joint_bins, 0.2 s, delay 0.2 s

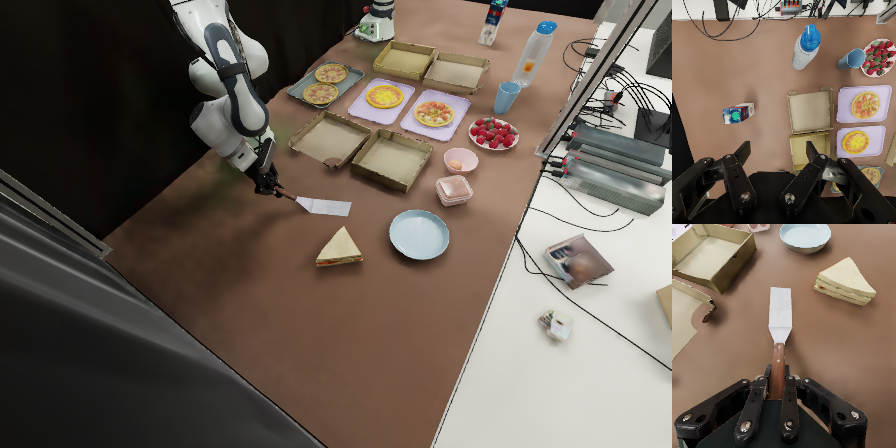R joints -25 -11 -15 -171 71 157 -133, 262 -700 71, 39 19 -90, 41 -91 -1, 23. L joints -4 2 1 -91 0 89 -2, 549 510 447, -7 0 -100, -1 -100 1, 88. Camera 847 -1127 867, -35 43 -83, 83 55 -7

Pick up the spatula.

125 115 142 129 110 123 160 1 128 128 128 128 128 128 128 255
